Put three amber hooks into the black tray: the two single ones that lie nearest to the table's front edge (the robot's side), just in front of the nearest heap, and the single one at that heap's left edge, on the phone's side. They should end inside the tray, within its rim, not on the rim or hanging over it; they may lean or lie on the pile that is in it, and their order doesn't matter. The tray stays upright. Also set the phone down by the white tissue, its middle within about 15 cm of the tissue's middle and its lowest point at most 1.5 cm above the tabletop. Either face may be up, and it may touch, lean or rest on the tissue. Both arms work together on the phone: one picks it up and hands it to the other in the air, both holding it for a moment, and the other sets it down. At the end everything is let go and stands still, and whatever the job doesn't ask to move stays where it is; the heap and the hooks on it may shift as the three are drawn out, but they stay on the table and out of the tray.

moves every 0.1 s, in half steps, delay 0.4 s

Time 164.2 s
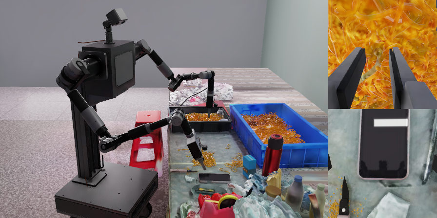C520 R552704607543590499498500400084e440675614 L578705774500600500484500401022e528656842

hold
L491490485500500500512
L482478468500500500512
L467468437
L452462415498504499500
L444470398498506499500
L442480393
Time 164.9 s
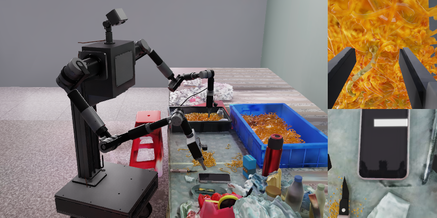C520 R552704607543590499498500400084e440675614 L578703772500600500484500401035e528656839

L437488388500506500500e489516400
L437496388500508500500e484516398
L435504387498506501500
L438510392500506500500
L438518392500508500500
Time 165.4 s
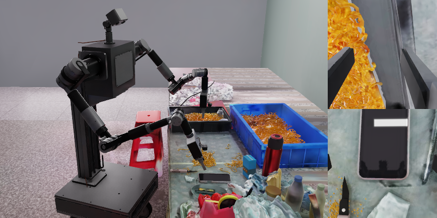C520 R552704607543590499498500400084e440675614 L564696748500600500482500402037e530657821

L437526394499506502500
L439534397500504500500e457512412
L439540397500506500500e450512414
L436548400
L440552405
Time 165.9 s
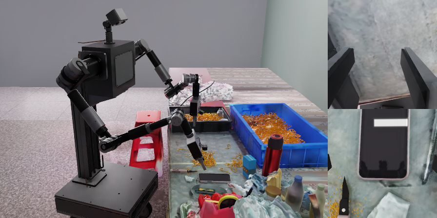C520 R552704607543590499498500400084e440675614 L546699716500600500476500403037e523660795

L456550426
L467548446
L481534472
L493520494
L498508499
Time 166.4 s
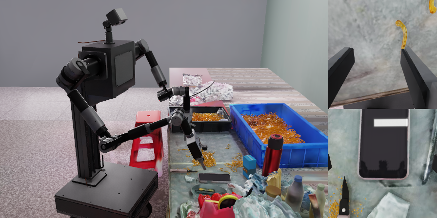C520 R552704607543590499498500400084e440675614 L532711692500600500474500404037e514660777

hold
hold
hold
L502516501500500500480
L502528499500500500480
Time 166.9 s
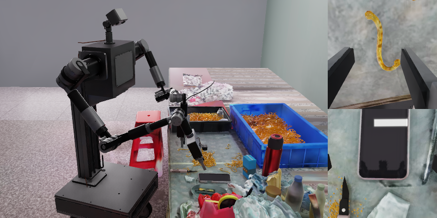C520 R552704607543590499498500400084e440675614 L529718687500600500474500404037e511661772

L498530499500500500494
L498528499
L499520502
L499510502e486510496
L500504500500500500482e485508494
